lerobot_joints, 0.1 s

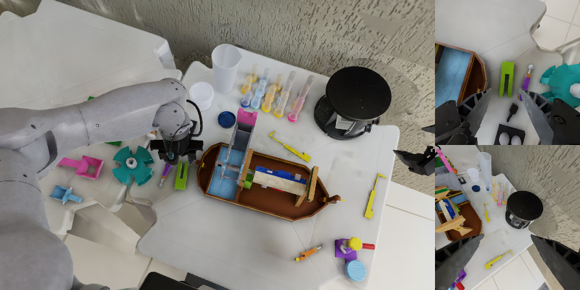R joints 14 -17 -30 -89 55 20 38, 498 -303 289, 45 42 -79, 81 -57 16, 82. L joints 37 -42 -7 -83 23 -36 -69, 346 216 64, -21 -10 -97, -33 95 -2, 49. Camera 100 12 897, 37 13 -92, 34 -94 0
{"right_j1.pos": 13.9, "right_j2.pos": -16.6, "right_j3.pos": -29.9, "right_j4.pos": -88.9, "right_j5.pos": 54.9, "right_j6.pos": 20.4, "right_j7.pos": 38.3, "right_grip.pos": 99, "left_j1.pos": 36.7, "left_j2.pos": -41.7, "left_j3.pos": -6.9, "left_j4.pos": -82.8, "left_j5.pos": 22.6, "left_j6.pos": -36.1, "left_j7.pos": -69.3, "left_grip.pos": 60}

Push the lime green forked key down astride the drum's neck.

{"right_j1.pos": 13.9, "right_j2.pos": -16.6, "right_j3.pos": -29.9, "right_j4.pos": -88.9, "right_j5.pos": 54.9, "right_j6.pos": 20.4, "right_j7.pos": 38.3, "right_grip.pos": 100, "left_j1.pos": 36.7, "left_j2.pos": -43.2, "left_j3.pos": -6.2, "left_j4.pos": -80.9, "left_j5.pos": 22.9, "left_j6.pos": -38.1, "left_j7.pos": -69.5, "left_grip.pos": 58}
